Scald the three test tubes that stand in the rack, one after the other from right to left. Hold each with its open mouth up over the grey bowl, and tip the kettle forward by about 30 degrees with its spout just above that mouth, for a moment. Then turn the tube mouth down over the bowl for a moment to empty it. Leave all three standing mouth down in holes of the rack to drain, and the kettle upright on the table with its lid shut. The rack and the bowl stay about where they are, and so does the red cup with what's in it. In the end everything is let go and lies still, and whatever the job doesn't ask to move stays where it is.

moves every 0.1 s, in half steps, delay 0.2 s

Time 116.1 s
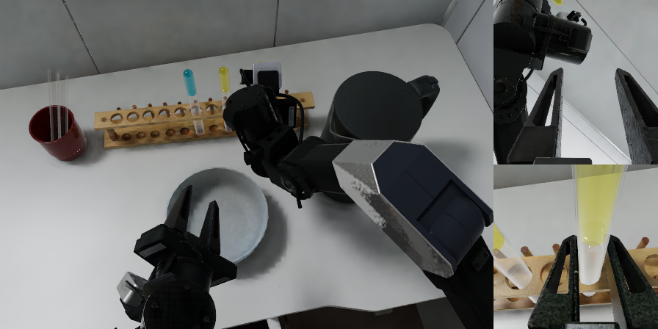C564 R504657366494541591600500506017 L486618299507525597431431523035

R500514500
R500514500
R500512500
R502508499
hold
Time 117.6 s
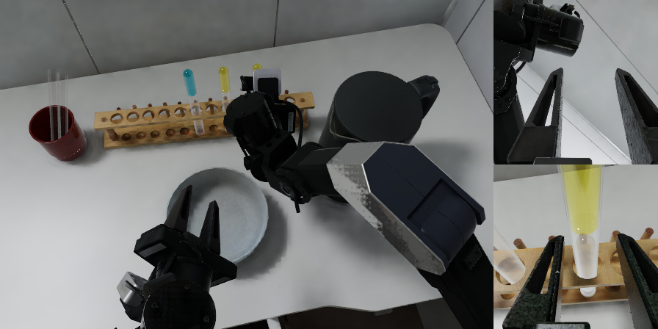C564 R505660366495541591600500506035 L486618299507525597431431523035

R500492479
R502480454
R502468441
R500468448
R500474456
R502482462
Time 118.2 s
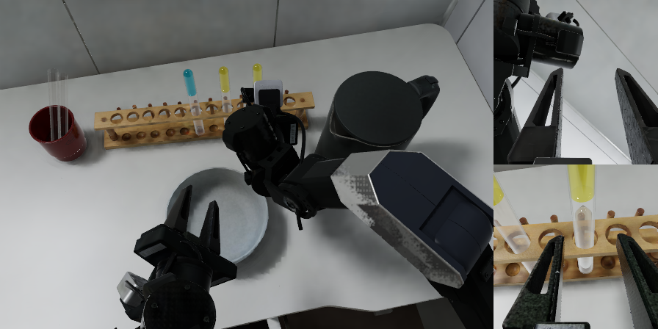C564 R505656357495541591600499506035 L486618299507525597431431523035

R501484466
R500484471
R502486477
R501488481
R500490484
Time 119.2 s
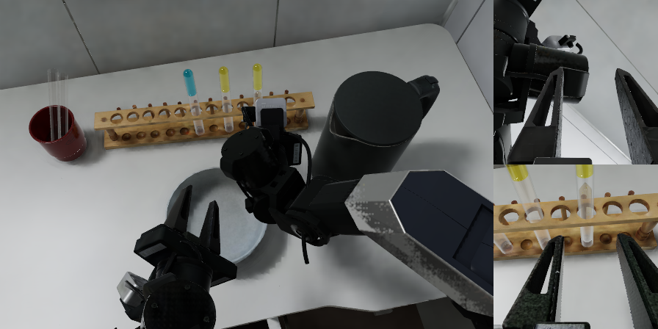C564 R506651346495541591600500506035 L486618299507525597431431523035

hold
hold
hold
hold
hold
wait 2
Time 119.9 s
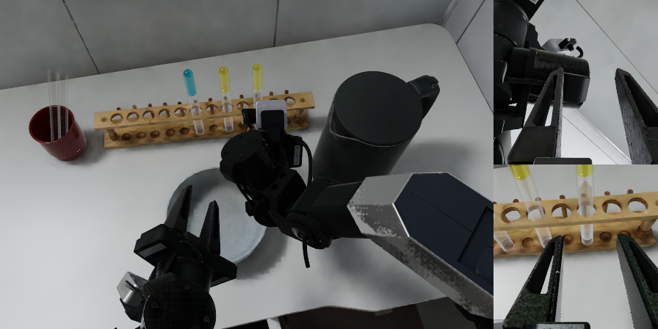C564 R506651346495540591600500506035 L486618299507525597431431523035

hold
hold
hold
hold
hold
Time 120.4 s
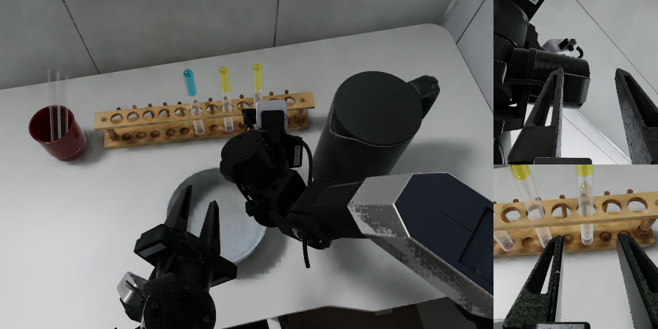C564 R506651346495541591600500506035 L486618299507525597431431523035

hold
hold
hold
hold
hold
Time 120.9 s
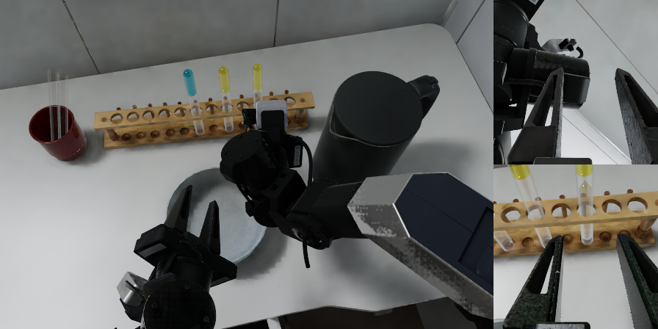C564 R506651346495541591600500506035 L486618299507525597431431523035

done
